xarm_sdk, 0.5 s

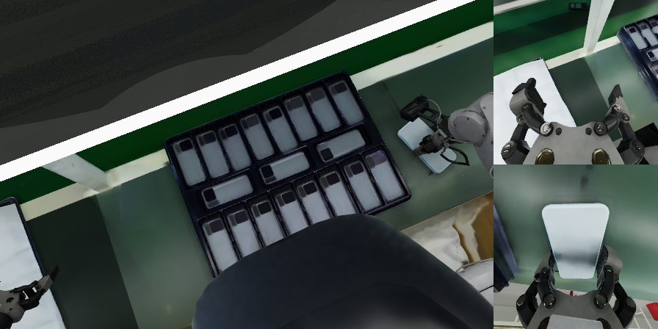R 286 -569 9, 8 3 -100, 29 -96 0, 82. L 355 447 209, 75 -32 -59, -37 -93 3, 121. Camera 191 18 1015, 23 -9 -97, -39 -92 0
right.set_servo_cartesian([286.4, -569.2, 8.9, -180.0, -5.1, 16.8])
right.set_gripper_position(580)
left.set_servo_cartesian([355.3, 447.0, 209.1, 177.3, -54.0, -19.6])
left.set_gripper_position(850)

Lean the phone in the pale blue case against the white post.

right.set_servo_cartesian([287.6, -557.2, 80.0, -177.0, -6.9, 17.3])
right.set_gripper_position(435)
left.set_servo_cartesian([357.0, 398.3, 214.1, 167.4, -54.3, -16.5])
